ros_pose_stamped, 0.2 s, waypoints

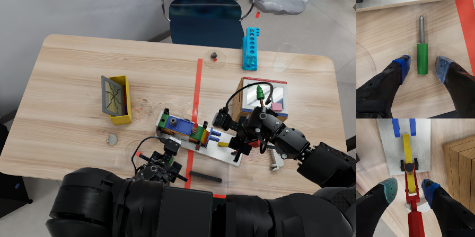R 254 -127 119, 10 7 -99, 95 -30 7, 31. L 179 79 14, 40 -13 -91, -35 -94 -2, 33. Camera -6 22 863, 38 5 -92, 13 -99 0
right_pose: {position: {x: 0.2543, y: -0.1273, z: 0.1189}, orientation: {x: -0.803, y: -0.593, z: -0.059, w: 0.000}}
right_gripper: {position: 0.0313}
left_pose: {position: {x: 0.1788, y: 0.0794, z: 0.0136}, orientation: {x: 0.961, y: -0.176, z: 0.211, w: 0.028}}
left_gripper: {position: 0.0327}

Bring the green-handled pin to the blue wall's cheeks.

right_pose: {position: {x: 0.2544, y: -0.1271, z: 0.1190}, orientation: {x: -0.803, y: -0.593, z: -0.059, w: 0.000}}
right_gripper: {position: 0.0322}
left_pose: {position: {x: 0.1778, y: 0.0785, z: 0.0113}, orientation: {x: 0.966, y: -0.144, z: 0.215, w: 0.026}}
left_gripper: {position: 0.0000}
